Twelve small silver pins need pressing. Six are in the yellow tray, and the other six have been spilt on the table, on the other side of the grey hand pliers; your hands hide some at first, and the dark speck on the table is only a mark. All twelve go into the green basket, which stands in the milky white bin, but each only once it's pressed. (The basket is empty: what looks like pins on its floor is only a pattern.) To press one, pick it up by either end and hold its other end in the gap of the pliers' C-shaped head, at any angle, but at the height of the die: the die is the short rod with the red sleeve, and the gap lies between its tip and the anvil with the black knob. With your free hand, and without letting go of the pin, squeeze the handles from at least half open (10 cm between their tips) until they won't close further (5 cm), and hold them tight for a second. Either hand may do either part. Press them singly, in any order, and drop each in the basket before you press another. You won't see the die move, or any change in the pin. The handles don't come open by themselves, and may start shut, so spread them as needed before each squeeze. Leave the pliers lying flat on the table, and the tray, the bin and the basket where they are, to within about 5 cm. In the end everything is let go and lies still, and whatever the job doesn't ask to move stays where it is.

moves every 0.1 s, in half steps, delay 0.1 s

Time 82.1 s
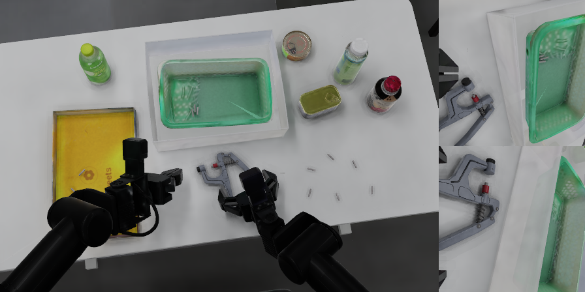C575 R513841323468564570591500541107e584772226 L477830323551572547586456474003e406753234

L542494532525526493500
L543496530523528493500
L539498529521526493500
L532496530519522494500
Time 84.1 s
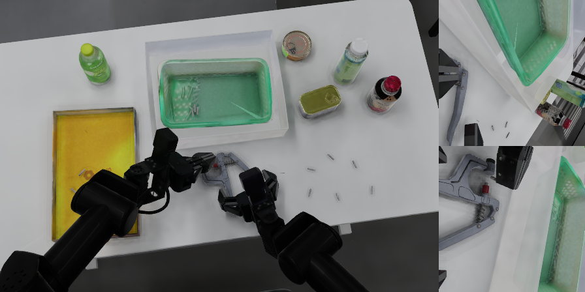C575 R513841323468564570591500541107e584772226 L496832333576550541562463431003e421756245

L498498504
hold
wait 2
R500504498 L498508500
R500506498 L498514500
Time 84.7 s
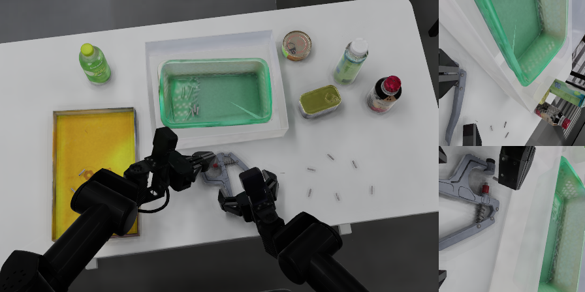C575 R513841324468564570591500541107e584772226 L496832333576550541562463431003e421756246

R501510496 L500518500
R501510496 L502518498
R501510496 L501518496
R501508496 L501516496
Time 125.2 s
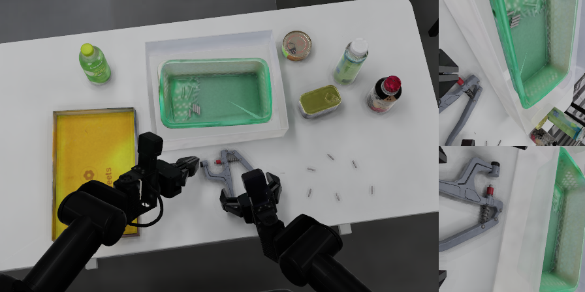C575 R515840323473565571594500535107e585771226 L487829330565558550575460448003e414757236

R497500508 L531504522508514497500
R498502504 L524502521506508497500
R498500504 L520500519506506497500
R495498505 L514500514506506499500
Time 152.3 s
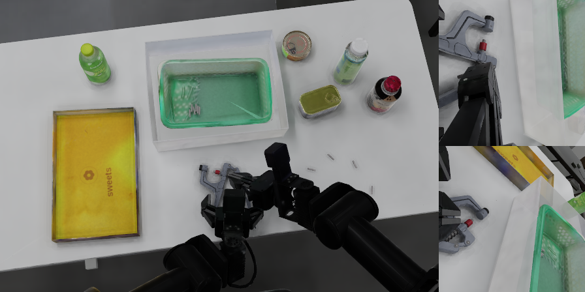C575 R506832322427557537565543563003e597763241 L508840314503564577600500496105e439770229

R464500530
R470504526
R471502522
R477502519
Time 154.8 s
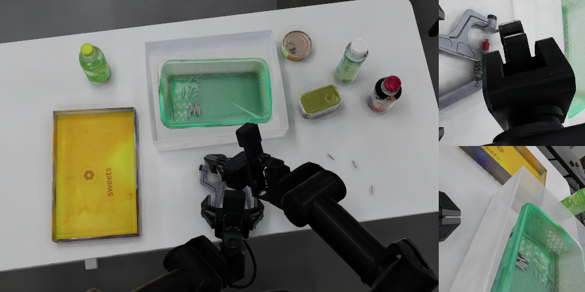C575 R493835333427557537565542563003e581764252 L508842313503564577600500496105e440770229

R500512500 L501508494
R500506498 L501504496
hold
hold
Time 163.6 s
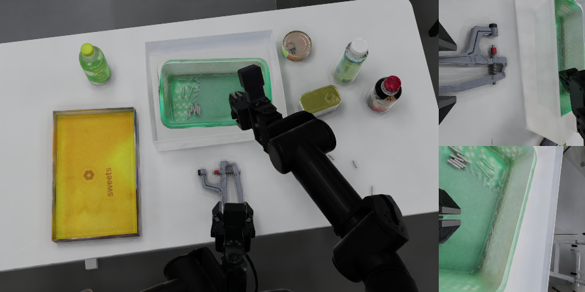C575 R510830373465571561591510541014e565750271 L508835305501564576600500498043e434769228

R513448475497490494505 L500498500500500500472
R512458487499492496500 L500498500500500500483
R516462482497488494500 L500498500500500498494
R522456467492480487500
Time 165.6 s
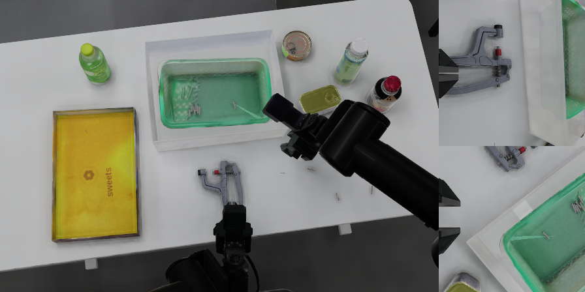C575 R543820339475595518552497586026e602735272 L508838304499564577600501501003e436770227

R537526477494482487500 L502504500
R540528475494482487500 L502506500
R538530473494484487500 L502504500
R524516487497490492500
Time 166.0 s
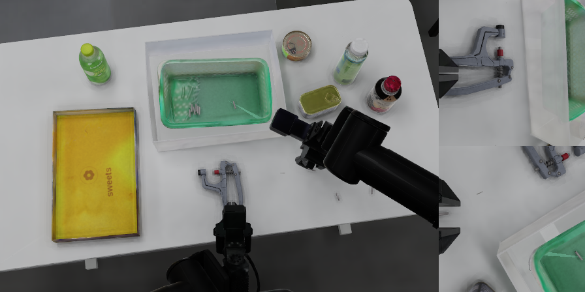C575 R551826333482598510540498592026e604732272 L508839304498564576600501502003e437770227

R513516492497492496500 L502502500
R511520495497492496500 Le501498510
R513524494497492494500 L504502501e503498510
R507518495497494496500 L501500504
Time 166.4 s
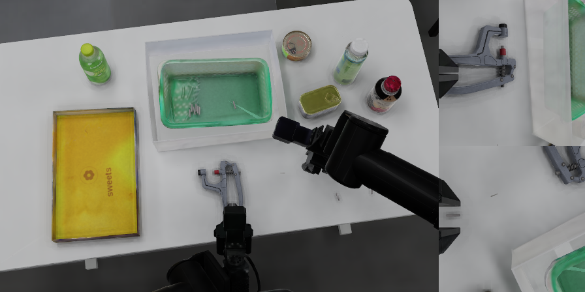C575 R555830331486599506534499594026e604732272 L508840304499565576600500502003e437770227

R506514497499496496500 L499500506
R506512499499496496500 L501500504
R504512499498494498500 L503498504
R506512499498496498500 L503498504
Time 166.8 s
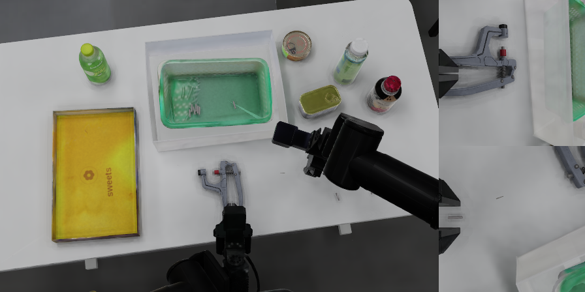C575 R556833330488599504530500595026e603732273 L508840304498565576600501502003e437770228

R508510497499496496500 L503498504
R502506500 L502498502
hold
hold
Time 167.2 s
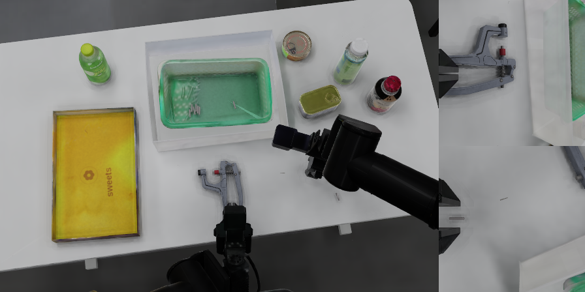C575 R557835329490599503528500596026e602733273 L508840304498565576600500502003e437770228

hold
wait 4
R498504502500500500490 L502502500500498500540
R494508501500500500490 L504504499500498500540
R492514501500500500493 L504504497500500500540
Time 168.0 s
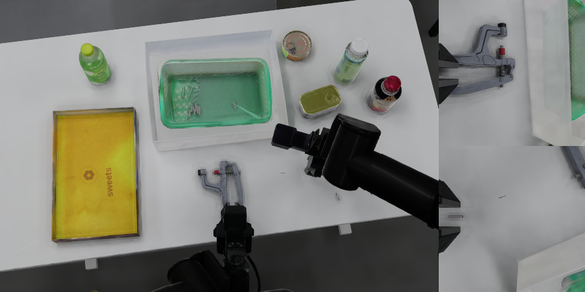C575 R557835330490599503528500596020e601733273 L508840305498564577600500502022e437770228

R490518501 L501504496500500500531
R492522499 L499504496500500500519
R492524499 L499504496498500500509
R496516498 L499504496
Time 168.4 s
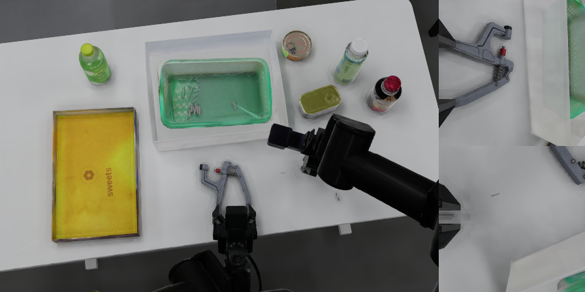C575 R555838331490599503528500596017e599735274 L509840305499564577600500502060e438770228

R499512496 L499498496
R500512498 L498490498
R500514498 L498486500
R501512496 L498486502
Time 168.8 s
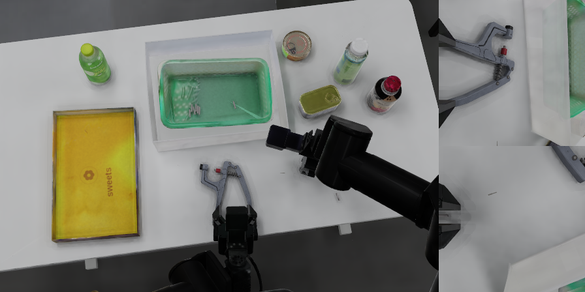C575 R554841331490599503528500596017e597736274 L509839304499564576600500501061e437770228

R501512496 L498484502
R500512498 L498486504
R500508498 L496492503
R501504496 L496498503
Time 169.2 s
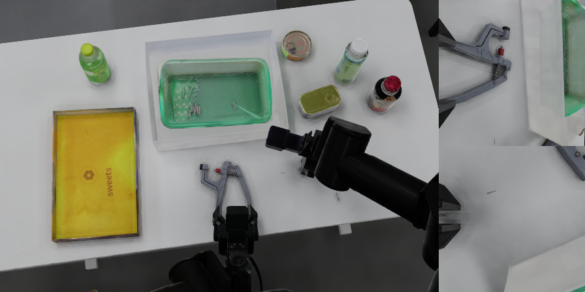C575 R554842331490599503528500596017e596737274 L509836304499565576600500501061e436770228

R501502496 L496500503
R501502496 L498500504
hold
hold
hold
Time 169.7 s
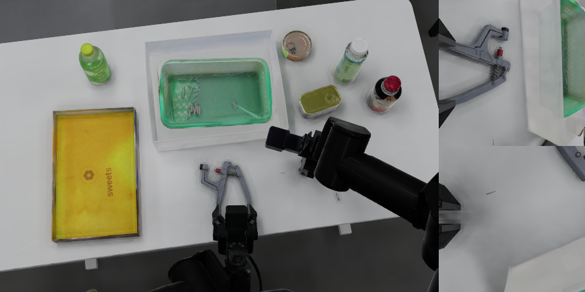C575 R554843331490599503528500596017e596737274 L509836304499564576600500502061e436770228

hold
R500500498500500500494 L500500500500498500540
R500500500500500500494 L500498500500500500540
R500500500500500500492 L502500502500500500533
R502500500500500500493 L503500504500500500515
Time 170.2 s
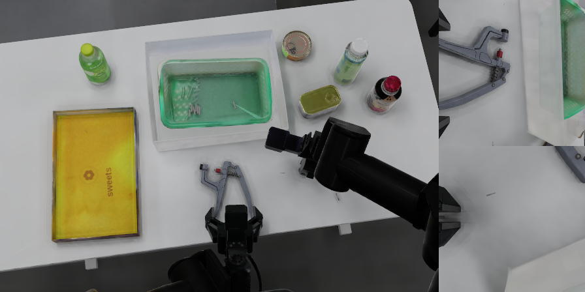C575 R554843330490599503528500596011e597737274 L509836304498565576600500502095e436770228

R490474501501504506495 L501502506500500500505
R478446501500510514500 L503502508
R451446504501514524500 L503504510500502500500
R433460507502518529500 L503502510
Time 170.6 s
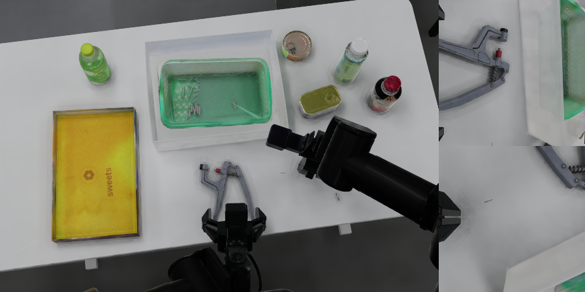C575 R551837329484599503532502595003e599736273 L509837305498565576600500502105e437769229

R451480502501512520500 L501500506
R450488498501514520500 L503502506
R436488500500520528500 L503504508
R448492497499512522500 L501500508
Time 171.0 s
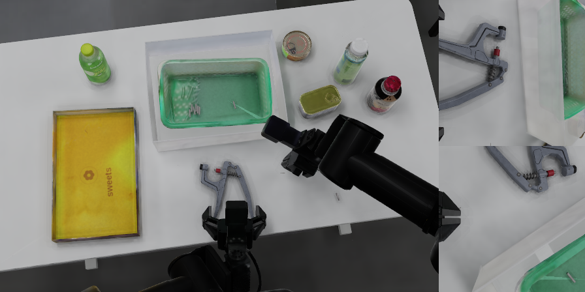C575 R540833330468594507543507590003e601738270 L509838307499565576600501501105e437769230

R450494498499512520500 L501500508500502498500
R433492502501518526500 L503502510
R448494499501512520500 L499504508
R450496496499514520500 L501504508
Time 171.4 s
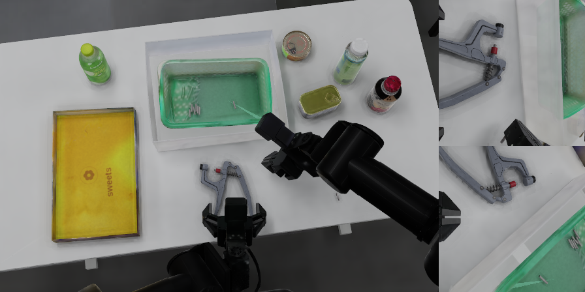C575 R528832330454588512550515585003e600743267 L509838308500565576600500500105e437769230

R436490500500518528500 L505502511
R448492497499512522500e487534476 L503500510
R450498498499514520500e483536474 L503502510502502500500
R433494502500520528500 L502504512
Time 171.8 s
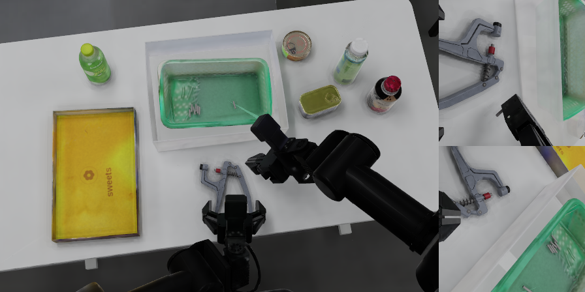C575 R518831330443580517556522580003e598748263 L509839310500565576600500500105e438769231

R448496495499514520500 L501502508e500496514
R456502500500512518500 L503502508e500494514
R448496510501514522500 L503502510
R447500503499514522500 L503502510500502500500
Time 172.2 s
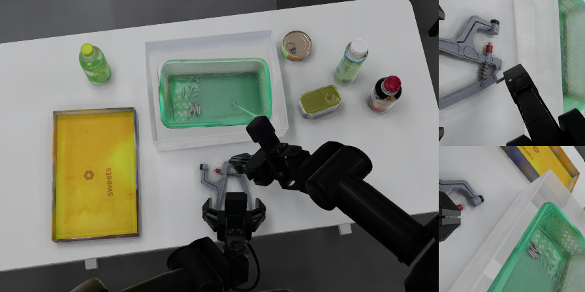C575 R507830330433570525560531574003e595754259 L509840312500564577600500500105e439768233

R472502500498508512500 L503500506
R479502505499506508500 L501500504
R476500513501506510500 L501502504
R472502511501506510500 L501502504
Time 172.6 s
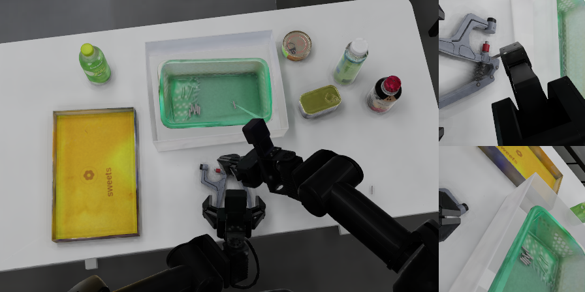C575 R501831331429564529561537570003e591757257 L509840313501564577600500499105e439768234

R479504507499506508500 L503502504
R483500508499504506500 L503500504
R485500508501504506500 L502500502
R483498508501504506500 L502500502
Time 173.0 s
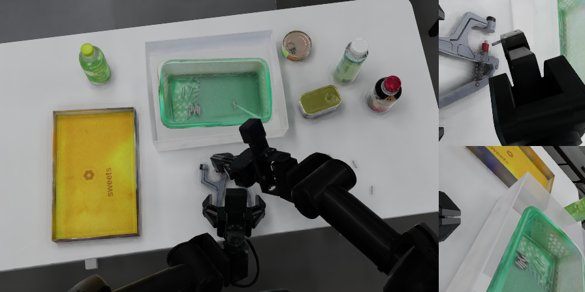C575 R497831332427560531562540568003e587759256 L509840314501564577600500499105e439768235

R485502504499504506500 L502500502
R487498506501502506500 L503500504
R491498505 L504500502
R496498503
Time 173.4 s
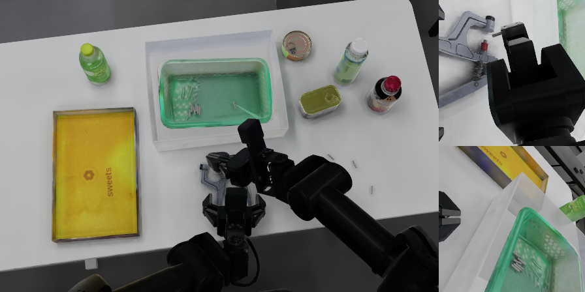C575 R494832333425558533562542567003e585760256 L509841314501564577600500499105e440768235

R498496502
R498496502
R498496502
R500496502
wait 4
R500508502 L500504498
R498516500 L500508498
R498520498 L501508496
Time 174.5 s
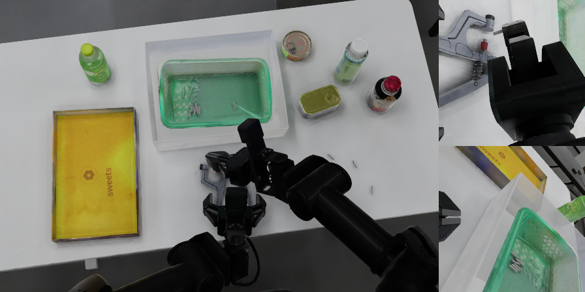C575 R494832334425557533561542567003e584760256 L509841315501564577600500499105e440768235

R496518498 L501510494
R498518498 L501510492
R498518498 L501510492
R498514498 L501508492
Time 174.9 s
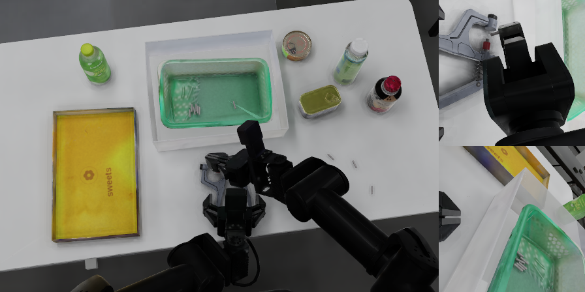C575 R494835334425557533561542567003e582761256 L509842314501564577600500499105e441768234

R498508498 L501506494
R498504498 L501504496
hold
hold
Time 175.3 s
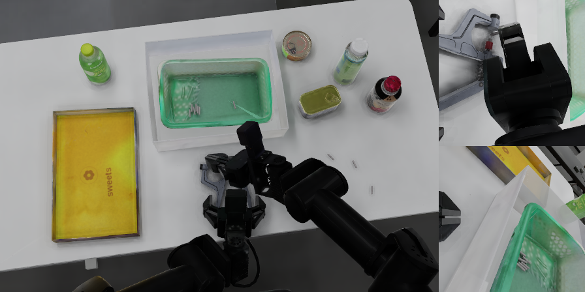C575 R494837333425557533561542567003e581761256 L509843314501564577600500499105e441769234

hold
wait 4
L500498498500500500494
L501496494500500500494
L499494494500500500488
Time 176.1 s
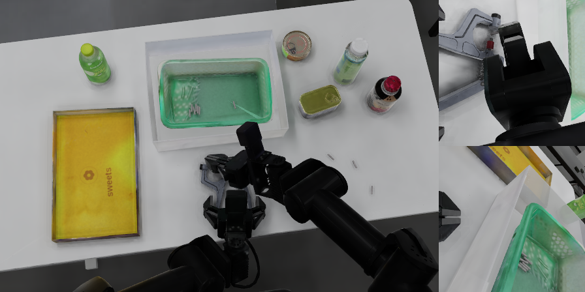C575 R494837333425557533561542567003e581761256 L510843313501564577600500499103e441769234

L497496494500500500488
L495496495500500500488
L495496495500500502488
L495496495500498502488
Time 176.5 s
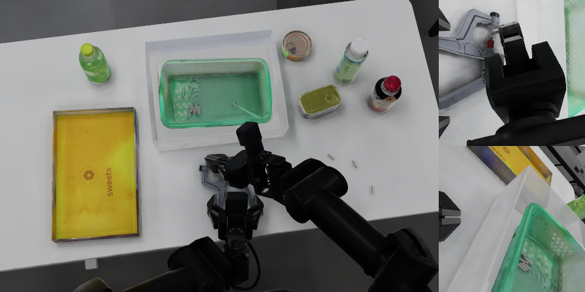C575 R494837333425557533561542567003e581761256 L510842312502564577600499499089e440769233

L495498495500498502488
L495498495500500500488
L495498495500500500488
L497498496500500500488
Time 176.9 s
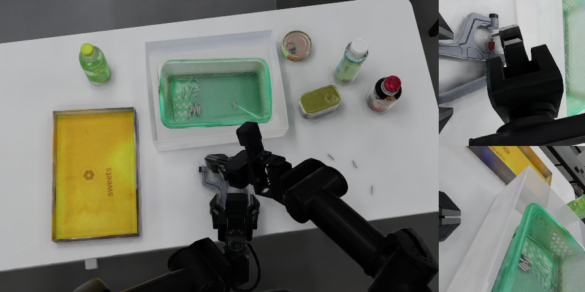C575 R494837333425557533561542567003e581761256 L509841312501564577600500499074e439769233

L496496498500500500488
L496496498500500502488
L494498497500498502488
L496498498500500500488
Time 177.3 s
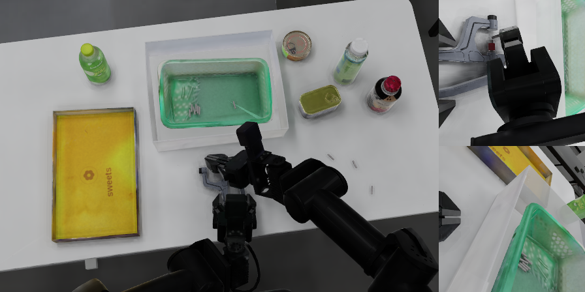C575 R494837333425557533561542567003e581761256 L509840311501564577600500499059e439769233

L496498498500500500488
L496500499500500500488
L498500502500500500494
L498500502500500500494
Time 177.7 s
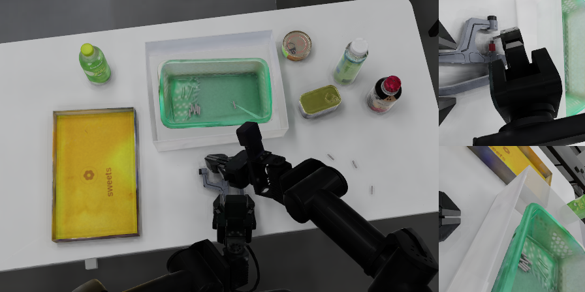C575 R494837333425557533561542567003e581761256 L509840310501564577600500499056e438769233

L498500502500500500494
R496500498 L498500502500500500460
R493500493
R495500493
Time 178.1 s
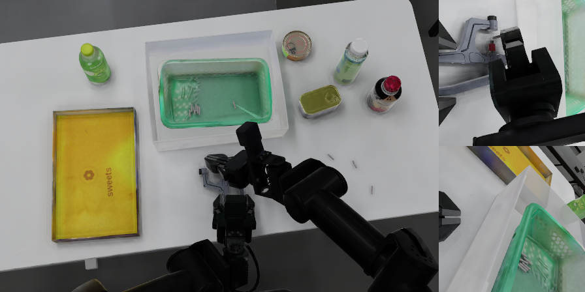C575 R493837333425557533562542567003e581761256 L509840310501564577600500499056e438769233

R497500496
hold
hold
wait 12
R508472499500502498500 L500500500500500500514
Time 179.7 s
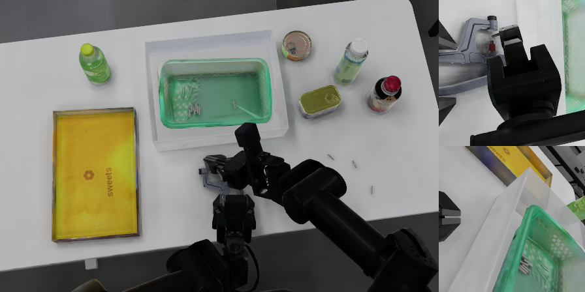C575 R493837333425557533561542567003e581761256 L509840310501564577600500499056e438769233

R516442498 L500498500500500500508
R514448504 L500498500500500500506
R517450508502506496500 L502484486
R522442505503510490500 L501470474
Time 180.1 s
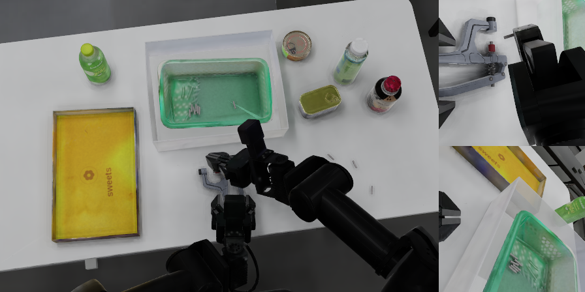C575 R495829332427559534563541566003e588760255 L509840310501564577600500499063e438769232

R523426511505510491500 L502468466
R527434528505512493500 L503484474
R531444544505512493500 L504498486
R534450551505510491500 L501502494
